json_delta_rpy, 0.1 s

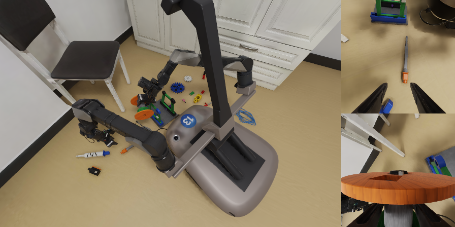R 333 178 295, 33 48 -81, -28 -77 -57, 46. L 329 442 153, -10 -29 -95, -99 4 10, 45. Camera -182 429 1061, 38 -38 -85, -71 -71 0

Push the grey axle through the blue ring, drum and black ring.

{"right": {"position": {"x": 2.4, "y": -5.8, "z": -0.9}, "rotation": {"roll": -0.2, "pitch": 1.3, "yaw": -2.2}, "grip": 0.00}, "left": {"position": {"x": -5.6, "y": 0.6, "z": -13.0}, "rotation": {"roll": -0.4, "pitch": -0.8, "yaw": -1.2}, "grip": 0.46}}
